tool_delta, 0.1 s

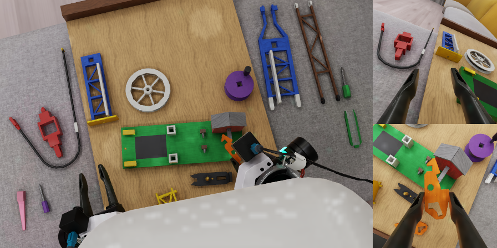R 95 666 79, -32 81 49, 79 -6 61, 28. L -171 728 52, -28 22 93, 86 -37 35, 38. Camera 781, 0 98 20, 100 0 0

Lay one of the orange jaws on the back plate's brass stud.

R494477526515499472472
